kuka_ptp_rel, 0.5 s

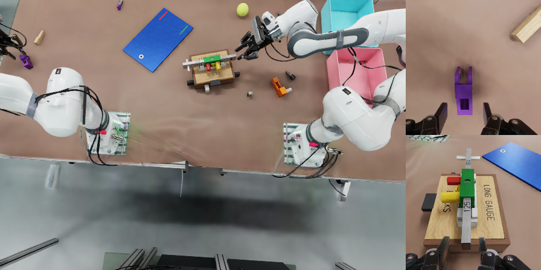R joints 125 -68 -104 -141 -51 154 -47, 380 -138 139, -15 69 -71, 97 23 1, 41. L joints 95 52 -54 -91 47 101 -4, 347 1026 70, -24 -13 -96, 52 -85 -2, 50. Camera -246 9 1035, 22 1 -98, 6 -100 0

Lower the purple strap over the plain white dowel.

R: GRIP(40.1)
L: PTP_REL {A1 -0.27, A2 0.32, A3 0.22, A4 0.74, A5 0.07, A6 -0.22, A7 0.30}
L: GRIP(50.2)
